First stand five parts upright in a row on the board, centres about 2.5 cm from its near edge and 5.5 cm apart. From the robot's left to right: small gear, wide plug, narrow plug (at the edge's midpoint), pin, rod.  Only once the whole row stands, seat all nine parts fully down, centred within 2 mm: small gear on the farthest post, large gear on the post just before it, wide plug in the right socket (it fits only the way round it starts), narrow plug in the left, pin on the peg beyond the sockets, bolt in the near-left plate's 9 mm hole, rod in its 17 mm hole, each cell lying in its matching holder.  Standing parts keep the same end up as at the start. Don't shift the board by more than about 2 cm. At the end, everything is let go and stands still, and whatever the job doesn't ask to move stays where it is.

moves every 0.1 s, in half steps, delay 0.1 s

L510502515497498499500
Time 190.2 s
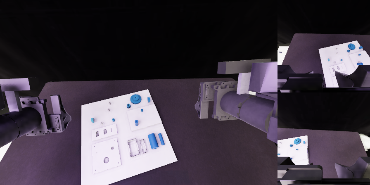C554 R556592298497567574600498506074 L433595291498570572600500503072

L517504532493496499500
L529526557483490497500
L537554569470486497500
L534588562460480495500
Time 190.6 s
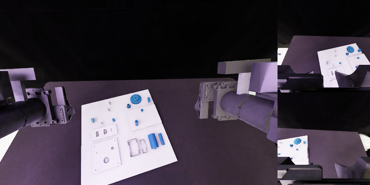C554 R556592298497567574600498506074 L436594297498571570600499504072

L525602552458476496500
L514608535458472496500
L511612528458472496500
L506614517463474496500
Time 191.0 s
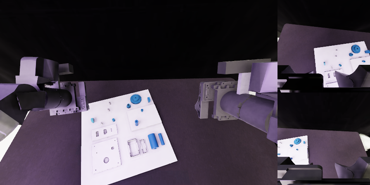C554 R556592298497567574600498506074 L441609306494585552599498514072

L502614510467476496500
L502594499475482499500
L501576497480488500500
L501548497487492502500
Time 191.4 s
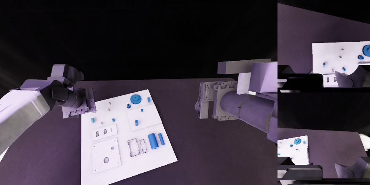C554 R556592298497567574600498506074 L441624308491592538597499524072

L501536497491494500500
L500528496494496501500
L501524497494498501500
L499526494492498502500
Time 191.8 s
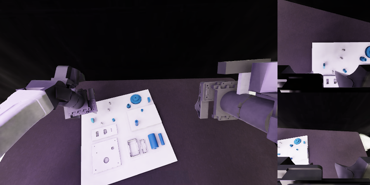C554 R556592298497567574600498506074 L441627308491593537597499526072

L499526494492498502500
L499522494492498502500
L499516494
L500508496
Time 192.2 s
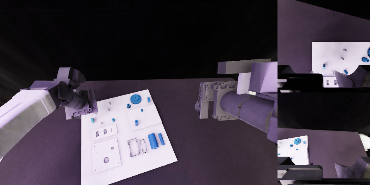C554 R556592298497567574600498506074 L441629308490593534596500527072

L500504496
L500502496
L502502495
L503502496
hold
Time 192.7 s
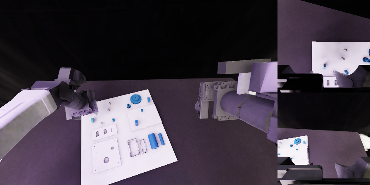C554 R556592298497567574600498506074 L441629308490594534596501527072

hold
hold
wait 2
L500510500500504500460
L501518502500506500460
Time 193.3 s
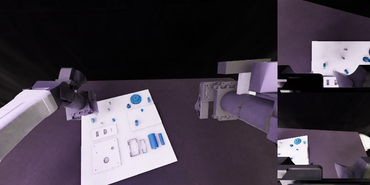C554 R556592298497567574600498506074 L441630308490594533596501527065

L501528502500510500474
L502538499498512501495
L502544495496512500509
L502546495496512500500
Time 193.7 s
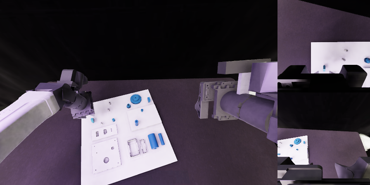C554 R556592298497567574600498506074 L441632309490593534597501525033

L503542496497510499500
L502540495497508499500
L504528494497506499500
L503518492497504499500
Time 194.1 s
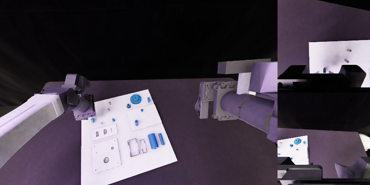C554 R556592298497567574600498506074 L441638309490594534597502523032

L504512494
L505510496
L505510496498506496500
L505508496
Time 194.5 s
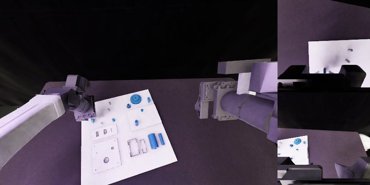C554 R556592298497567574600498506074 L441639309490594533597502523032

L503506496
L501506497
L500502500
hold
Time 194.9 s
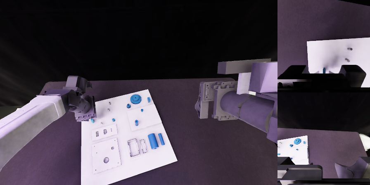C554 R556592298497567574600498506074 L441640308492594533598501521032

hold
hold
L500500500500498500476
L500500500500500500476
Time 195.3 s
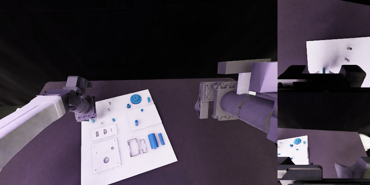C554 R556592298497567574600498506074 L442640308492594533598501520026

L500500500501500502481
L500500500501500502494
L498500501500498500494
L498500501500498500494
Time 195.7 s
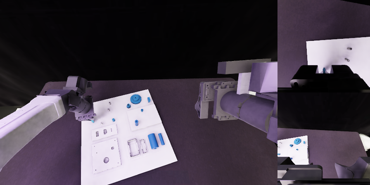C554 R556592298497567574600498506074 L442640308492594533598501520006

hold
L502482504506500499494
L501464506511500499494
L503446501511498499494
L505428497511498499494
L531416468509496500494
L556412449511496499494
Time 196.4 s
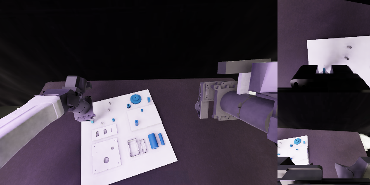C554 R556592298497567574600498506074 L442638306492594532598501520006

L581424428513496498494
L586448411508492498494
L584470401504488500494
L582478402504486500494
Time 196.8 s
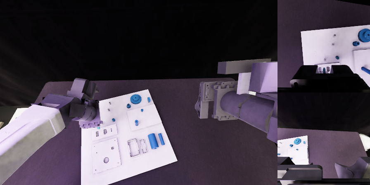C554 R556592298497567574600498506074 L456630294493594534598501518006

L583478403504484500494
L582478406505484497494
L581484409507482497494
L580490407507482497494
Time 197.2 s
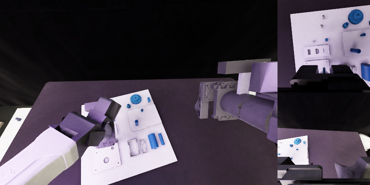C554 R556592298497567574600498506074 L471630277492594532598502518006

L574500414507482497494
L569508421506482495494
L550514443506482495494
L537516461506484495494
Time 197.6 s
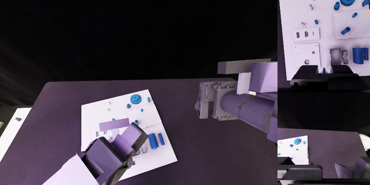C554 R556592298497567574600498506074 L485633261491595531598503519006

L522520481507486497494
L514526491507488497494
L505526497506492499494
L498524501503494501494
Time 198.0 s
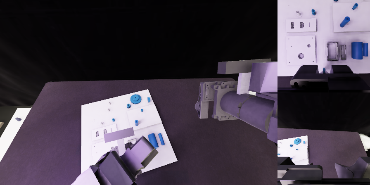C554 R556592298497567574600498506074 L489638257492594532597500524006

L499512503
L499502503
hold
hold
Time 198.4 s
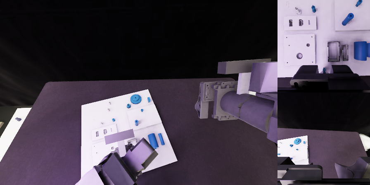C554 R556592298497567574600498506074 L489640257491594532597501525006

hold
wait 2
L499500503503498501523
L496500502503498501523
L498500501503500501520
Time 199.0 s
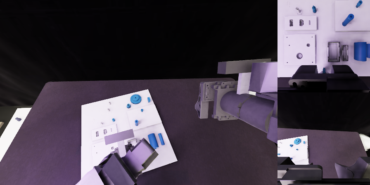C554 R556592298497567574600498506074 L489640257491594533597501526019

hold
L503496501
L503496501
L503496501
